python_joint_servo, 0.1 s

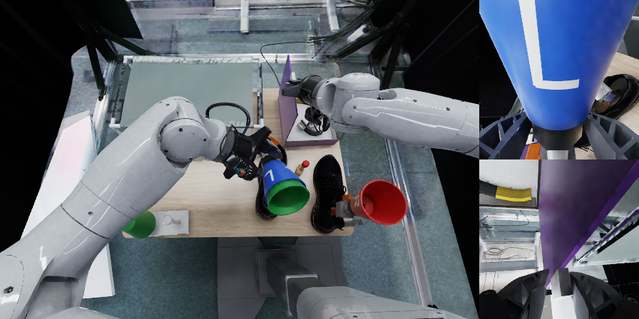R joints -12 -66 -6 -88 -63 -10 47, 588 39 253, 71 27 -65, -22 96 16, 23. L joints 33 -16 -22 -112 -11 -32 -58, 329 122 272, -5 -71 -70, -52 62 -59, 45. Camera 165 202 792, 32 0 -95, -1 -100 0
right.servo_j([-0.209, -1.160, -0.110, -1.538, -1.099, -0.167, 0.824])
right.gripper.move(0.023)
left.servo_j([0.575, -0.271, -0.383, -1.950, -0.200, -0.564, -1.005])
left.gripper.move(0.045)

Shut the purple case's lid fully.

right.servo_j([-0.226, -1.078, -0.078, -1.567, -1.056, -0.162, 0.768])
left.gripper.move(0.000)
